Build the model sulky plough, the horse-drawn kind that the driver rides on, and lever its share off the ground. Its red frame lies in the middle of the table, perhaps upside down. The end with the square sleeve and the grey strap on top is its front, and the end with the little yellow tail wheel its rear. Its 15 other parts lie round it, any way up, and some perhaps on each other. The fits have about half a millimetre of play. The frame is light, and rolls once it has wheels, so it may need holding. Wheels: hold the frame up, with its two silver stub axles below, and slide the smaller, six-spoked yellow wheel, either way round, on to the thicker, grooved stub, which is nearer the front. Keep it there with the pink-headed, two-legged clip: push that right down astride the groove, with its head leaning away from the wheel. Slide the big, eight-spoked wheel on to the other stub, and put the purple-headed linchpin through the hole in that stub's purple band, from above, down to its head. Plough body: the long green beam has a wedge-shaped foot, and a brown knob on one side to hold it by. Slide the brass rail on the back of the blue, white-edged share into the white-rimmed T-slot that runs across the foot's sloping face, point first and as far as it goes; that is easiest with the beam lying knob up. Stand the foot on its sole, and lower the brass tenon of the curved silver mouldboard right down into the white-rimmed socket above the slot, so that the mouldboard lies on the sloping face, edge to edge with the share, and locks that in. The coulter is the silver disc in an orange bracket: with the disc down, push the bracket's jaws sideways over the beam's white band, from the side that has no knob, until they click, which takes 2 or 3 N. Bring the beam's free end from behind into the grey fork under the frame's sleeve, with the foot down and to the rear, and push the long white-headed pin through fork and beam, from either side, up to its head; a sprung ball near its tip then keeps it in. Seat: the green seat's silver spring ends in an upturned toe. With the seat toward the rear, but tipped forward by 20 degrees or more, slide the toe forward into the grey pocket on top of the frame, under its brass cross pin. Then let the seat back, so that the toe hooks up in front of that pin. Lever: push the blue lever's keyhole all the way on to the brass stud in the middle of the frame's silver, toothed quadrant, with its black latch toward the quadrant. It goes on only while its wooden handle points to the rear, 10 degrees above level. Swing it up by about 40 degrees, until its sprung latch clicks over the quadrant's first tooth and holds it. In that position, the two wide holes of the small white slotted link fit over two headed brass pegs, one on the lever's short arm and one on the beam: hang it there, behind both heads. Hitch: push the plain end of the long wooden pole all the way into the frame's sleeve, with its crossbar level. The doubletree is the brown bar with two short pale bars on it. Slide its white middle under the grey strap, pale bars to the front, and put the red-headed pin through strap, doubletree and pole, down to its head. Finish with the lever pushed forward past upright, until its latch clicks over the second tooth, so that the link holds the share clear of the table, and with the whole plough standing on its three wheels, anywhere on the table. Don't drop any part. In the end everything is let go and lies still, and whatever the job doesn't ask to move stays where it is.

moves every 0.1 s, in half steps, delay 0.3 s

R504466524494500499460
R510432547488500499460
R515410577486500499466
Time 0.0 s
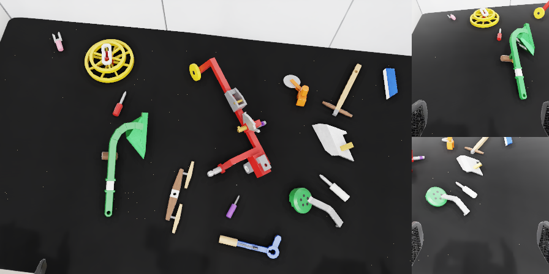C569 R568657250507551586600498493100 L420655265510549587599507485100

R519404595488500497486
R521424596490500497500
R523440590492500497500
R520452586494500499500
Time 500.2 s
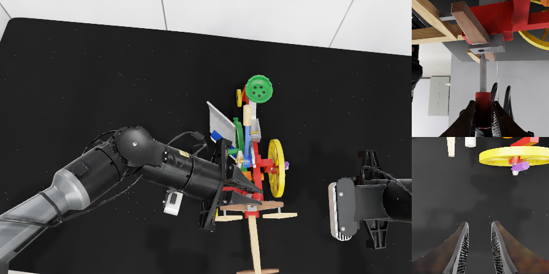C569 R551664289473593524495474596019 L516657287584551482520500598012

L500506502
L500506502
L500506502
L500508502
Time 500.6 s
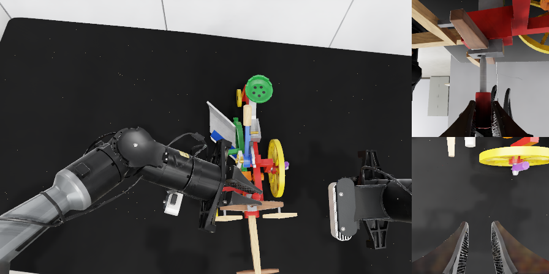C569 R551664289473593524495474596019 L516658287584551483520500598012

L500506502
hold
hold
hold
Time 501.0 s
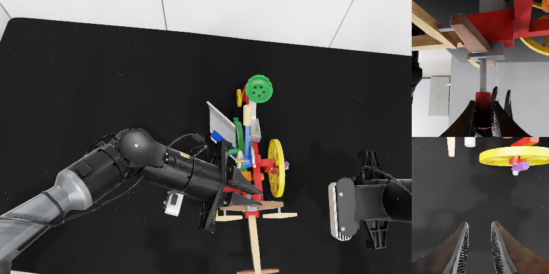C569 R551664289473593524495474596019 L516659286584551482521500598012

L500506500
L500510502
L498514500
L498514500
L500514500
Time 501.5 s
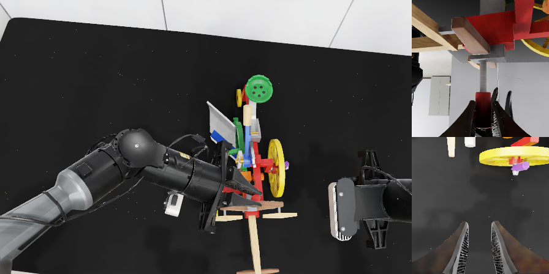C569 R551664289473593524495474596019 L516659286584551482521500598012

L500514502
L500514504
L500512502
L500512502
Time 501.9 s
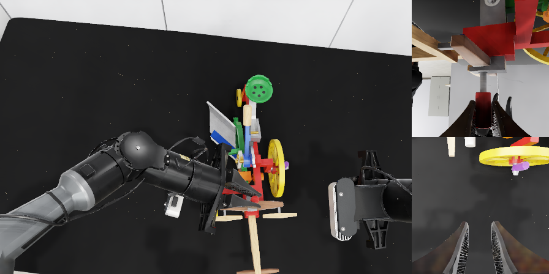C569 R551664289473593524495474596019 L516662286584551482521500598012

L498512504
L498514504
L498514504
L498508504
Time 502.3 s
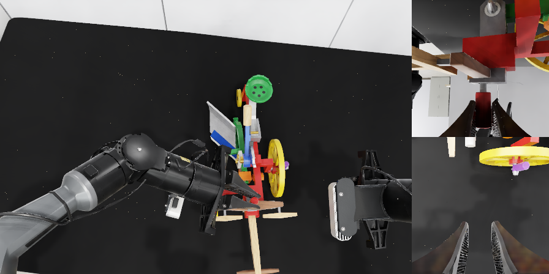C569 R551664289473593524495474596019 L516664286584551482521500598012

L498502504
L498502504
L498504504
L498504504
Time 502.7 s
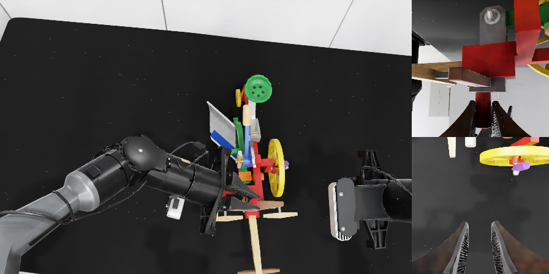C569 R551664289473593524495474596019 L517666286584551482521500598012

L498502502
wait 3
L500502500500500498514
L500502500500500498513
L500502500500500500510
hold
L500494498
L500494498
